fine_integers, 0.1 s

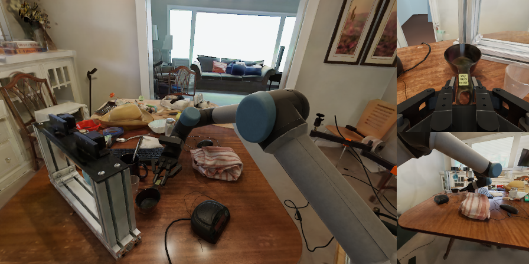R 696 123 60, -38 83 -41, 91 41 0, 21. Camera 248 503 563, 54 -72 -44, -78 -63 8
69583,12267,6043,-11177,-17352,-7240,2129

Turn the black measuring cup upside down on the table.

70015,11344,10721,-11184,-17389,-7277,34
